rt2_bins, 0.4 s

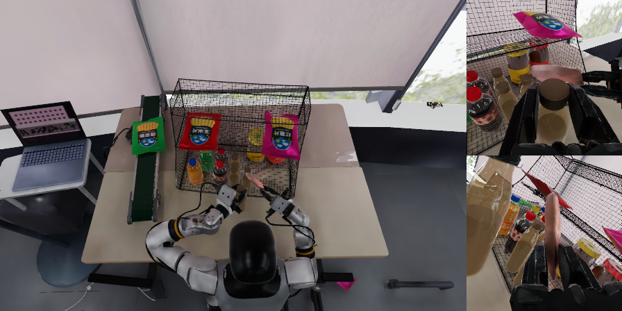R 305 -70 204, 73 69 -2, 60 -62 50, 10. L 284 12 255, 78 -61 -18, -61 -79 1, 26. Camera -156 47 1129, 55 -1 -83, -4 -100 -1

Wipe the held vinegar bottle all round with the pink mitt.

0 121 125 126 142 140 137 255 127 118 128 128 128 127 255
